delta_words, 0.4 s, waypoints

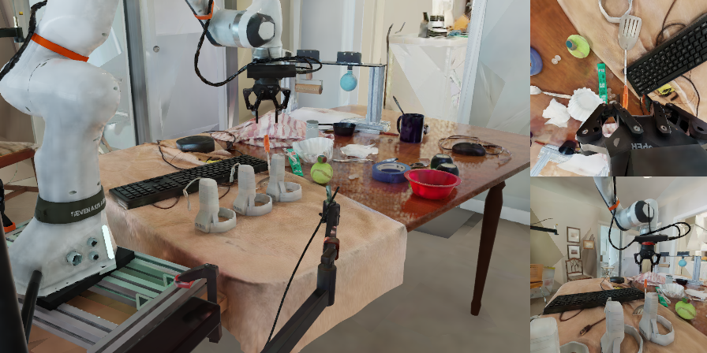R 5 329 1419, 1 100 7, -100 1 -5, 50. Camera 492, 0 34 94, 100 0 0

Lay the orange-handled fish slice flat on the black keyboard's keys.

R right 3 down 2 away 17 tipleft 1 close 1
